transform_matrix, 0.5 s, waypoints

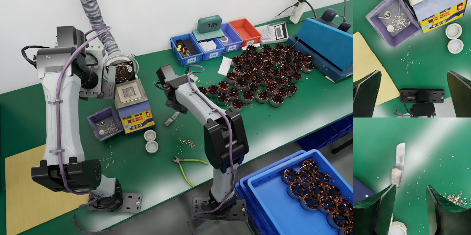R 377 -26 123, 49 -19 -85, -42 -91 -4, 41. L 272 242 309, 48 1 -88, 1 -100 -1, 87. Camera -134 -24 852, 53 1 -85, 5 -100 2
right matrix: 0.763 -0.416 0.494 0.377 -0.372 -0.908 -0.191 -0.026 0.529 -0.038 -0.848 0.123; gripper: 0.041
left matrix: 0.877 0.008 0.480 0.272 0.003 -1.000 0.011 0.242 0.480 -0.009 -0.877 0.309; gripper: 0.087

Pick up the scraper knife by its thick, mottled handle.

right matrix: 0.694 -0.482 0.534 0.394 -0.427 -0.874 -0.233 0.017 0.579 -0.067 -0.813 0.048; gripper: 0.042
